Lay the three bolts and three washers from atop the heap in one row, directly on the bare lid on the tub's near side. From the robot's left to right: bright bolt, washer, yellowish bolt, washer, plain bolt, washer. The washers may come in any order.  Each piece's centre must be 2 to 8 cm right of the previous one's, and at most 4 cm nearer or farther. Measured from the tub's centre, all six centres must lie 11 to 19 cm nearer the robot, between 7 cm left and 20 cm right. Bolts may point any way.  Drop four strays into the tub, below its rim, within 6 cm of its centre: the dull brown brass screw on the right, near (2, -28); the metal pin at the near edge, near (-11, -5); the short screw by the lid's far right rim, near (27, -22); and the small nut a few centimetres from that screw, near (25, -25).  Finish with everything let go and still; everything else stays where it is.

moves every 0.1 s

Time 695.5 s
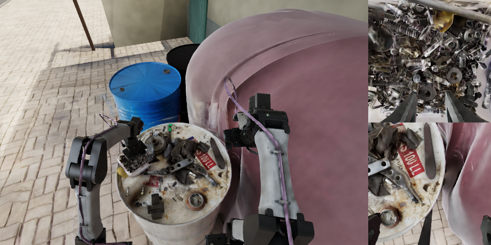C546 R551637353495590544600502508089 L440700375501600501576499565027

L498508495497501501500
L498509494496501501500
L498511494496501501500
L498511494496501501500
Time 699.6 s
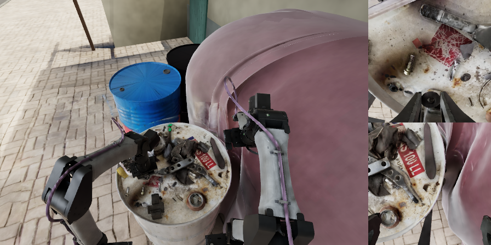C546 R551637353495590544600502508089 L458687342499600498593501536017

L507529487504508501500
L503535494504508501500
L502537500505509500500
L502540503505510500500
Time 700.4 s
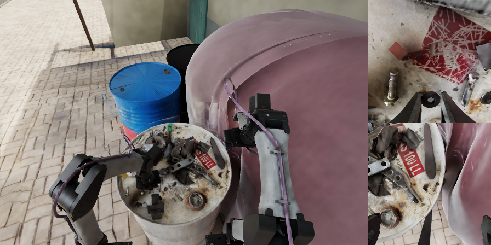C546 R551637353495590544600502508089 L459706339500600500597500526017

L499511501502504501500
L497509499501503502500
L496507497501503502514
L496506497501503502510
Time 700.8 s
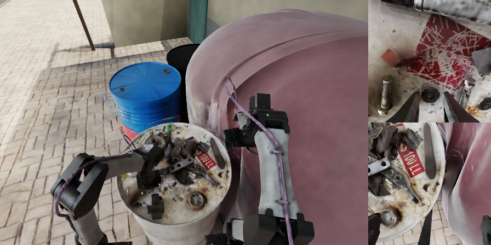C546 R551637353495590544600502508089 L460707340501600502597499525025

L496506496500503503505
L495505496500503503500
L496505496500503503500
L496505496500503503500
L496505496500503503500
L496490496500502502500
L496475496500500502500
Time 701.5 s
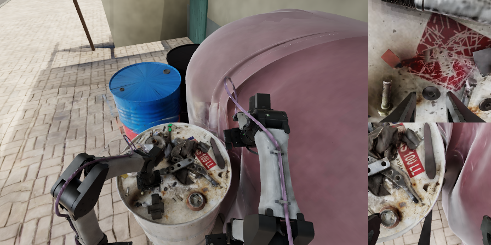C546 R551637353495590544600502508089 L459707340500600501597500525028

L496468497
R500512501499501500495 L497455502501498501500
R501523503497502500495 L496451503501496500500
R501533504496502500492 L494449501500494501500
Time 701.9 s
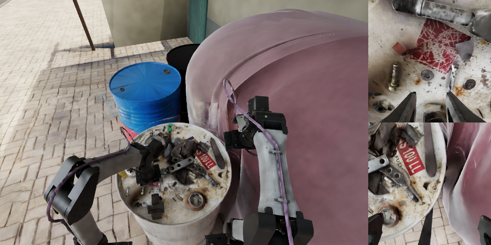C546 R551642353494591541600503508084 L461695342501600503597498526028

R501523505499502499492 L492463496499495501500
R501525507499503499492 L486474507498494502500
R501529509498504499492 L480482518497494502500
R502538509496505499492 L479483531498493501500
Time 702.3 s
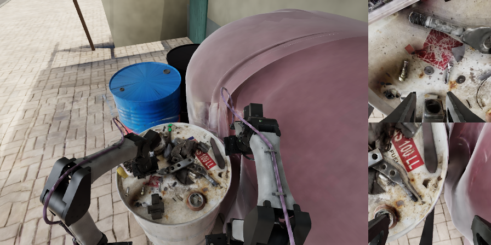C546 R550652353494593536600504505072 L458686347501600504595498533028

R502542509496505499492 L479491535498494501500
R503544511495506499492 L480497534497496501500
R503544512495506498492 L480500533497497501500
R503530511498505498492 L486500522
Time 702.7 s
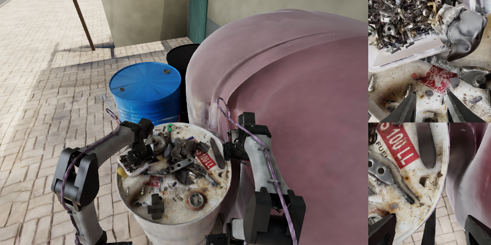C546 R551666355496596529600504501060 L451685360500600503592498540028

R503530510498504498492 L487499523498499500500
R503533509497505499492 L486499526498498499500
R502542508495505499492 L485499535498497499500
R501534506495504499492 L486500525498498499500
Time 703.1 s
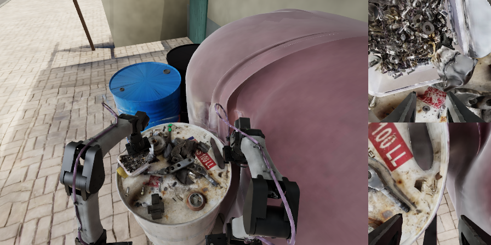C546 R551677356497597524600504496048 L447685371501600504590498544028

R501533505496504498492 L487503522497498499500
R501534506497505498492 L487506523497498499500
R501541504495505499492 L486507530497497499500
R501534502495504499492 L487508522497498499500
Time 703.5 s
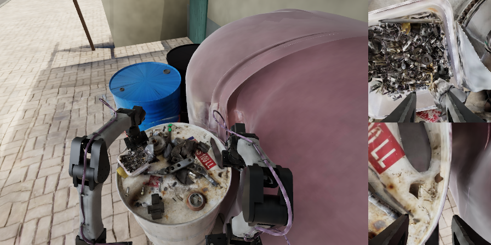C546 R551688357499598518600503492036 L442687381501600504588497548028

R502527503497503499492 L491513510497498500500
R501523503499503498492 L497516500497499499500
R501524501498502498492 L499519499
R500523499497502498492 L499522500
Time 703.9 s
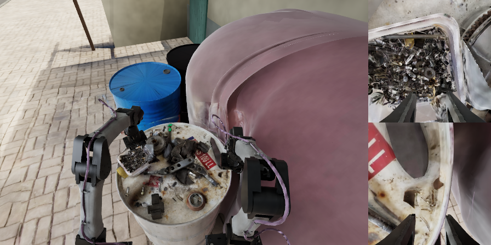C546 R551694358499599517599502490024 L441690383501600502587498549028

R500519500497502499492 L500522500498499499500
R500516499498502499492 L500519501
R500515498498501499494 L500516502
R500515496497501499500 L499515501
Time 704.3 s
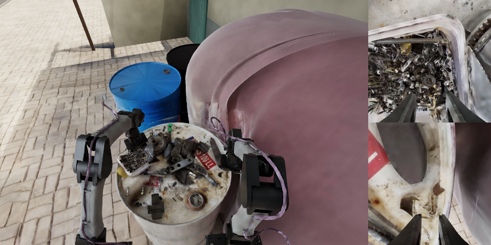C546 R551698358499599516599502489015 L441694383501600502587498549028

R500514497497501499500 L499515501499498499500
R500514496497501499500 L499515500
R500512496497501499500 L499513500
R500509495497501499500 L498510499
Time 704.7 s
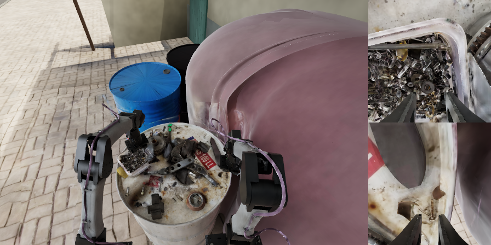C546 R552700359499599516599502488014 L441697384501600502587498550028

R500507495497501499500 L498508498
R500506495497500498500 L498507498
R500506495497500498500 L498507497
R500506495497500499500 L499507497
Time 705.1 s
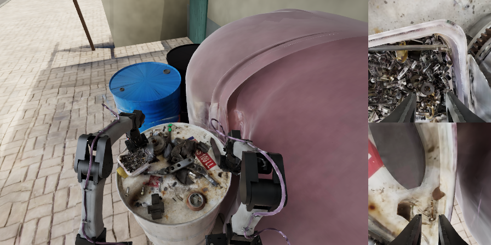C546 R552700359500599515599502488014 L441697384501600502587498550028

R500506495 L499506497
R500506495 L499506498
R500506495 L499506498
R500506495 L499506498
R500505495 L499506498
R500503496 L499506498
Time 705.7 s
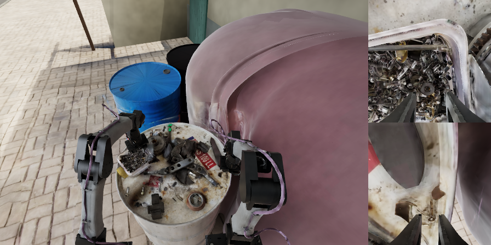C546 R552702358500599514599502488014 L441697384501600502587498550028

R500502497 L499506498
R500501498 L499504498
R499501498 L499502498
R499501498
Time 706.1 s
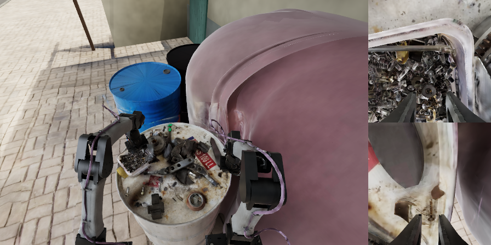C546 R552702358500599514599501488014 L440698384502600501586498551028

R499501498
R500501498
R500501498
R500501498
R500501498
R500501498
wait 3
L501502499499500500500
L501504497498500499500
L501505496
L501508496497500500500
L500510496496500500500
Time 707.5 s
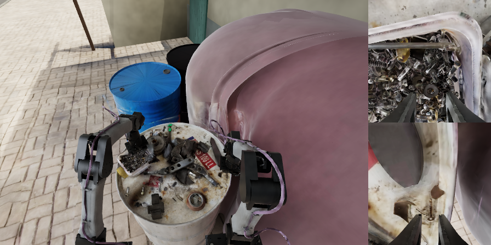C546 R552702358501599513599501488014 L441700383502600499586498551028

L500509498
L500510497497500500500
L500509498497500501500
L500507498
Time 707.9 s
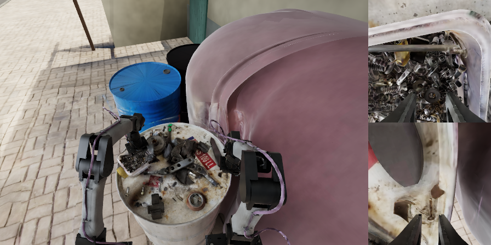C546 R552702358501599513599501488014 L440702382502600498586499551028

L500509497497501501500
L500511496496501501500
L501509496496501501500
L501511495496501501500
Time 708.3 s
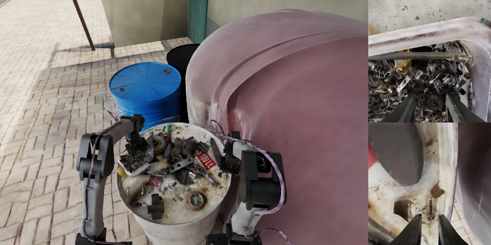C546 R552702358501599513599501488014 L440703382502600497586500552028

L502511494495501501500
L501511494495501501500
L500500500500500500500
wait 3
L501501499500500500495
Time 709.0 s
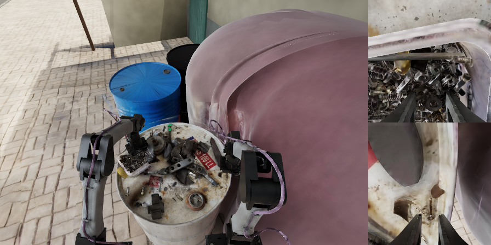C546 R552702358501599513599501488014 L440703383502600497585500552027

L501501499500500500495
L501501499500500500495
L500501498499500500495
L500501498499501501495
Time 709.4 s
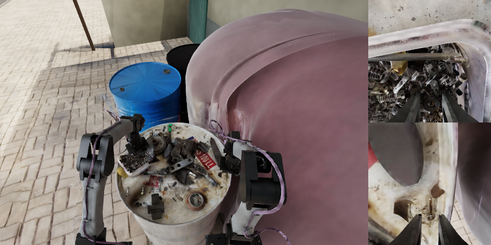C546 R552702358501599513599501488014 L440703383503600497585499552020

L500501498499501501495
L500501498499501501495
L500501498499501501495
L500501497499501501495
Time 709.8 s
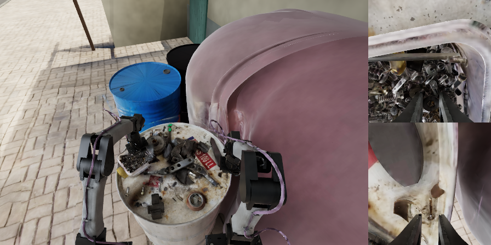C546 R552702358501599513599501488014 L440703383503600498585498552015

L499501497499501501495
L499501498499500501495
L499501498499500501508
L499501497
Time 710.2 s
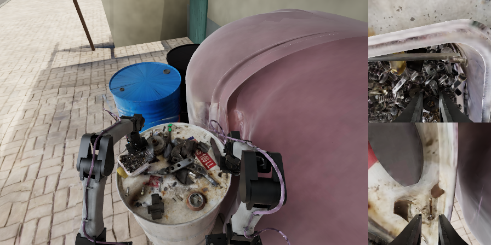C546 R552702358501599513599501488014 L440703383503600498585498552015

L499501497
L499501497
L500501497
L500501497
L499501497
L498501498
L499501498
L499501497
L499501498
L499501497
L499501498
L499501497
L499501498
L499501498
L499501498
L499501498
L499501498
L499501498
L498501498
L498501498
L498501498
L499501498
L499501498
R498503501 L499501498
R497505502500501501500 L498501498
R496508502499502502500 L498501498
R497508504500502503500 L498501498
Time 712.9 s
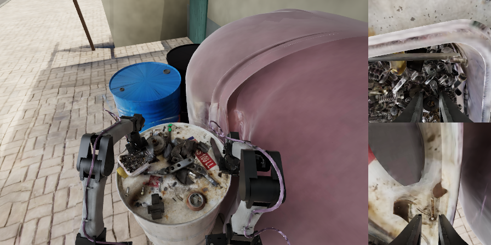C546 R551704357500599511599501487014 L440703383503600498585498552015

R496507505501502503500 L499500498
R497506505501501503500 L499501498
R497507503500501503500 L499501498
R497505503 L498500498
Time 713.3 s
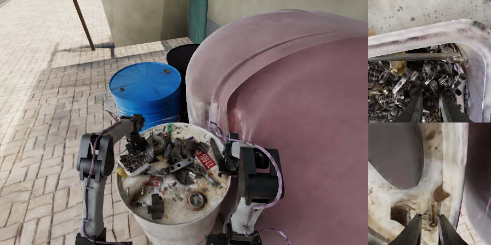C546 R551706357500600509599502486014 L440703383503600498585498552015

R498506502499501502500 L499500498
R498506502 L499501498
R498505502499500502500 L499501498
R498505502 L498501498
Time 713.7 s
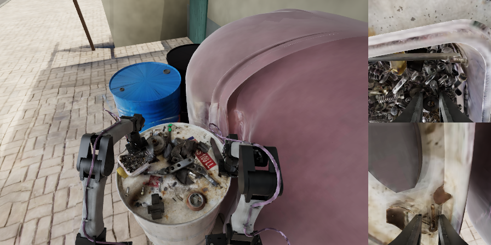C546 R551708356499600506599502486014 L440703383503600498585498552015

R498506501499500502500 L498500498
R498506501 L498500498
R500500500500500500500 L499501498
L499501498
R500499500 L499501498
R499498500 L499500498
R499497500 L499501498
R499496501 L499501498
R499495501 L499500498
R499494501 L498500498
R499494501 L499501498
R499494501 L499501498
R499494501500500501495 L499500498
R499494501500500501495 L499501498
R499494501501500501495 L499501498
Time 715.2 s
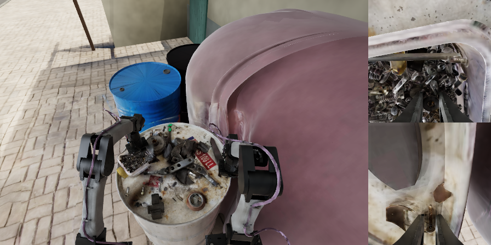C546 R551708355499600505599502486008 L440703383503600498585499552015

R499494503501500500495 L499501498
R500494504502500500495 L499500498
R500494504 L499500498
R500494504 L498500498
